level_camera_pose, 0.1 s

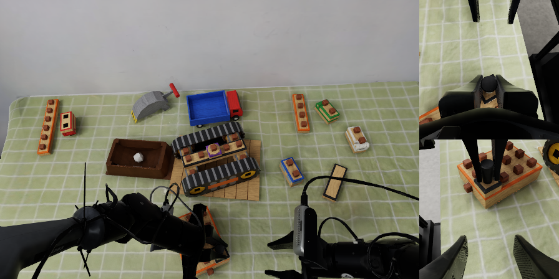R 92 641 125, -78 62 14, 19 1 98, 45. L -14 647 144, 65 75 -7, -11 0 -99, 16. Camera 711, -4 84 54, 100 5 0
R523660281422562514519501598045 L497662286565575493489500401016

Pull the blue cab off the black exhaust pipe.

R523660281422562514519501598046 L497661286566574492488500401000
